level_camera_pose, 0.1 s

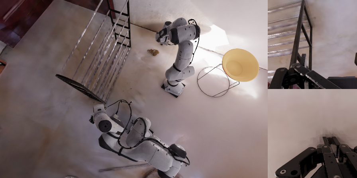R 333 1453 937, 1 100 0, -90 1 43, 13. L -286 1050 101, -40 86 31, -58 3 -82, 88. Camera 1468, 0 97 25, 100 0 0
R583863484501600500410501543013 L429762275460586531442503418088

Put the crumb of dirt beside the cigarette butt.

R583863484500600499410500543032
